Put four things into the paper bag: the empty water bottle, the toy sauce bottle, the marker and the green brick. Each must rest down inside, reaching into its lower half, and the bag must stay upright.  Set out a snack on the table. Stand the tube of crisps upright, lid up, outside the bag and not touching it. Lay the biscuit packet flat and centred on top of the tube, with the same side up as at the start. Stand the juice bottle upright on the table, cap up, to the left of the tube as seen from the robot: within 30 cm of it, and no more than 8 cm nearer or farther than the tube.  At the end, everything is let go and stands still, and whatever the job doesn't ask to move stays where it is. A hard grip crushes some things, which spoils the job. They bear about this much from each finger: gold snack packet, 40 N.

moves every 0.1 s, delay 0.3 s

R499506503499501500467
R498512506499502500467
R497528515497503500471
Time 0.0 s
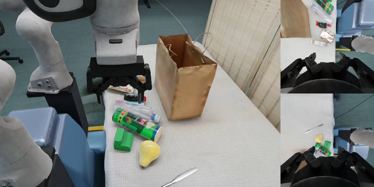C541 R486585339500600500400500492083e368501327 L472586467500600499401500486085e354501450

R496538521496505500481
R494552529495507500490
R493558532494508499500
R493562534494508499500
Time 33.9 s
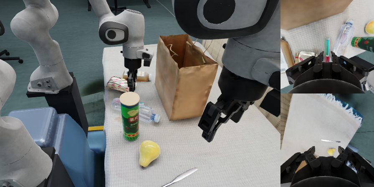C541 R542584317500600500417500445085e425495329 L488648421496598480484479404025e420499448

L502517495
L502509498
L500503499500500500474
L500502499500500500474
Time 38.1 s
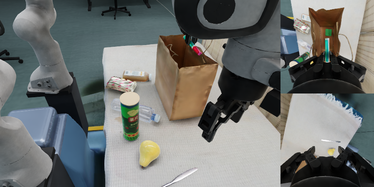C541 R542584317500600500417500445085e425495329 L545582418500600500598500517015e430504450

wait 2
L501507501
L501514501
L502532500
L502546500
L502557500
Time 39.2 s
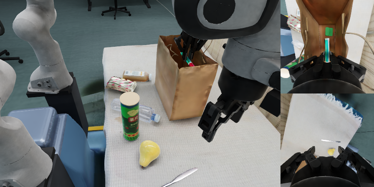C541 R542584317500600500417500445085e425495329 L545605419500600499598501518015e435508449

L502558500
L503553502
L502547500e516519485
L501529499e508512482
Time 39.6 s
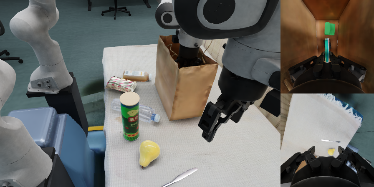C541 R542584317500600500417500445085e425495329 L545633419500600500598500518015e443514444

L501515498
L500503500500500500514
L501502503500500500512
L500502501500500500512e500502493
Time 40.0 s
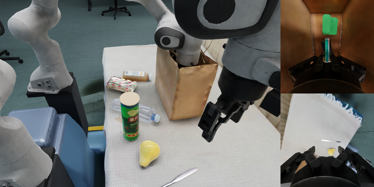C541 R542584317500600500417500445085e425495329 L545644418500600500598500518015e447519441

L500502499e499501492
L500501498
hold
L501502501
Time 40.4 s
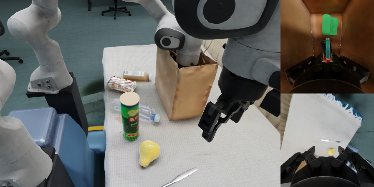C541 R542584317500600500417500445085e425495329 L545644418500600500598500518026e447519440

hold
hold
hold
hold
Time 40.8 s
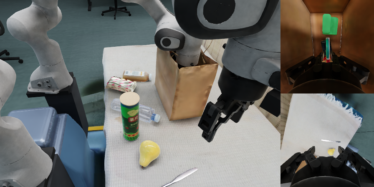C541 R542584317500600500417500445085e425495329 L545644419500600500598500518026e446519439

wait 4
L500493500
L500486501
L499468501
L498455501e480482496
L498444500e476480495
L497441498
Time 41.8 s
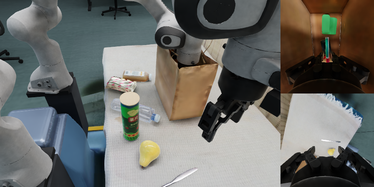C541 R542584317500600500417500445085e425495329 L545639418501600500598499518026e444517439

L498441500
L498441504
L498441501
L498442499
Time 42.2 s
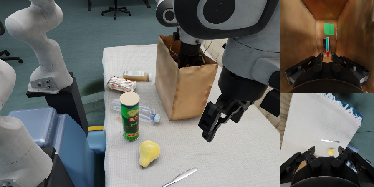C541 R542584317500600500417500445085e425495329 L545614418501600500598499518026e436510439

L492447498501504501500
L486453498501508501500
L475466495501514500500
L469474494501519499500
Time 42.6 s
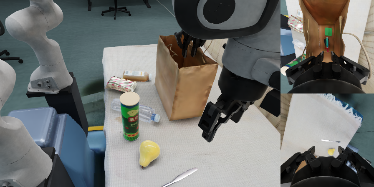C541 R542584317500600500417500445085e425495329 L545589418501600500599499515026e428504442

L460488493501524499500
L457496493500528499500
L458507493500529499500
L461511494501529498500
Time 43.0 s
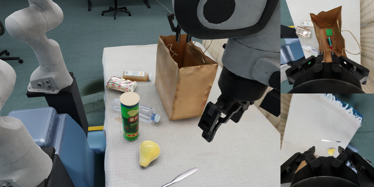C541 R542584317500600500417500445085e425495329 L531577415502600501598499481026e416498446

L465517494501529498540
L466521494500528498540
L470529495500528498540
L472534495501529498540
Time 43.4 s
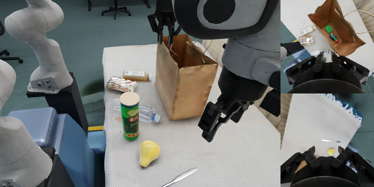C541 R542584317500600500417500445085e425495329 L517581413504600502583498445030e404495450

L473539494501529499533
L475541495500529499524
L476542496500528498516
L476542496500528498507
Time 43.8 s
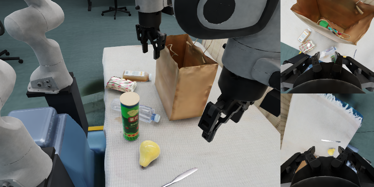C541 R542584317500600500417500445085e425495329 L504597410506600501546498411068e397493453

L475541495500529498500
L476541496500529499500
L477542496500528499500
L477542495500528499500
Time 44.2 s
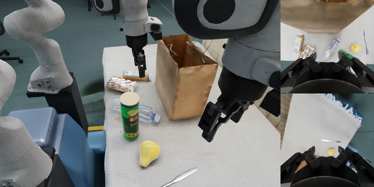C541 R542584317500600500417500445085e425495329 L495612408508600499509498400080e397493453

L479536494500524498500
L482531496500520499500
L489520498500514499500
L494512499500508500500
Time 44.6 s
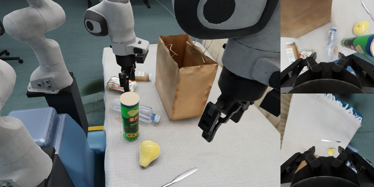C541 R542584317500600500417500445085e425495329 L485631406509600496464500407080e401494450

L498504500499503500500
hold
hold
hold
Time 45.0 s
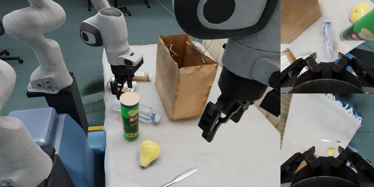C541 R542584317500600500417500445085e425495329 L483635405509599496455500411080e404495448

hold
hold
hold
hold
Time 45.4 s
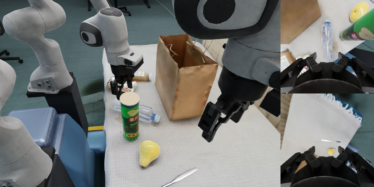C541 R542584317500600500417500445085e425495329 L483635405509599495455500411080e404495448

L500506500
L500511499
L502526499
L504536498
L505540498
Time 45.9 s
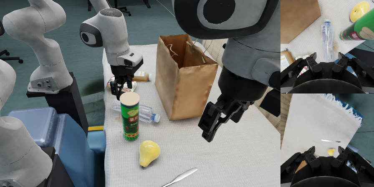C541 R542585317500600500417500445085e425495329 L482638405509599495455499411080e407496445

L505535496
L504520497
L503511498
L501503499500501500460
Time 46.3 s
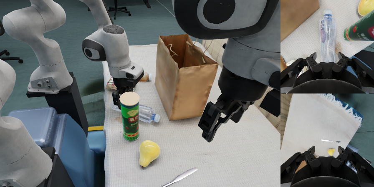C541 R542585317500600500417500445085e425495329 L484653405509599495455500411080e417500437

L500502499500501500460
L500501499500500500460
L500501499500500500460
L500500499500500500460
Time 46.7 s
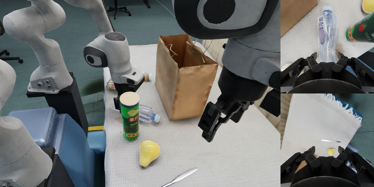C541 R542585317500600500417500445085e425495329 L484656405509599495454500411067e421503434

L500501499500500500460
L500501499500500500460
L500494499500500500460
L499488500
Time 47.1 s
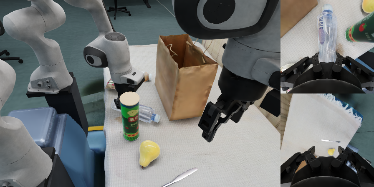C541 R542585317500600500417500445085e425495329 L484656405509599495454500411053e421502434

L499470501500501501490
L500457503501502501490
L508442507501508501490
L513437511502513501490
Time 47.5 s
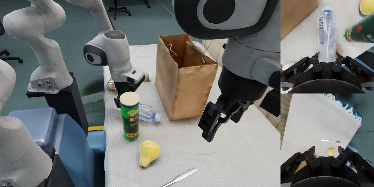C541 R542585317500600500417500445085e425495329 L485648405509599495453500412053e414499440

L519435514502515502490
L522436515503517502490
L523438514502518502490
L522438514502518502490
